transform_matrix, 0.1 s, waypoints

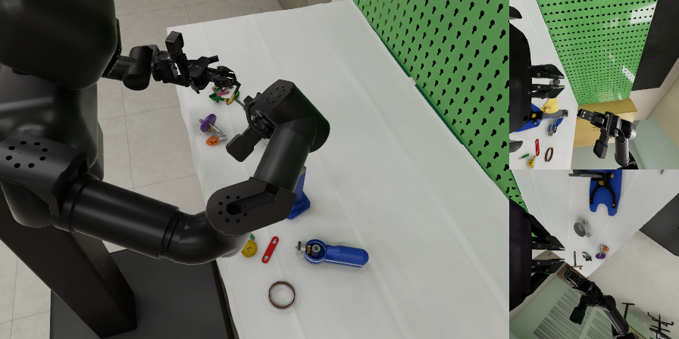R 421 89 306, -7 77 -63, -62 46 64, 16. L 392 253 284, 81 -58 10, -57 -81 -13, 14. Camera 242 -662 1050, 14 60 -79, 97 -23 0
right matrix: -0.786 -0.615 -0.067 0.421 -0.430 0.465 0.774 0.089 -0.445 0.637 -0.629 0.306; gripper: 0.016
left matrix: -0.157 -0.565 0.810 0.392 -0.051 -0.814 -0.578 0.253 0.986 -0.132 0.099 0.284; gripper: 0.014

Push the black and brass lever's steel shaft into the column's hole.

right matrix: -0.796 -0.602 0.059 0.442 -0.308 0.488 0.817 0.030 -0.520 0.633 -0.574 0.299
left matrix: -0.242 -0.479 0.844 0.363 -0.200 -0.826 -0.527 0.238 0.949 -0.297 0.104 0.292; gripper: 0.000
